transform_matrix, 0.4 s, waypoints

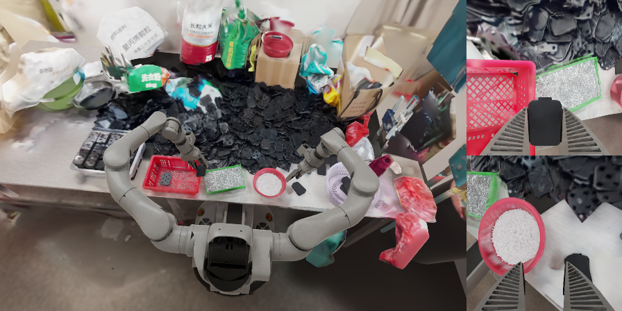R 467 -311 119, -8 34 -94, 46 -82 -34, 67. L 480 197 156, -4 -31 -95, -1 -95 31, 53. Camera -196 -19 1346, 54 3 -84, 7 -100 1
right matrix: 0.885 0.459 -0.075 0.467 0.455 -0.822 0.343 -0.311 0.096 -0.338 -0.936 0.119; gripper: 0.067
left matrix: 0.999 -0.010 -0.040 0.480 -0.022 -0.950 -0.310 0.197 -0.035 0.311 -0.950 0.156; gripper: 0.053

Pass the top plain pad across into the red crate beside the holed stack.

right matrix: 0.790 0.614 0.002 0.451 0.614 -0.790 -0.003 -0.379 0.000 0.004 -1.000 0.064; gripper: 0.068
left matrix: 0.994 -0.021 0.105 0.477 -0.021 -1.000 -0.004 0.287 0.105 0.002 -0.994 0.137; gripper: 0.050
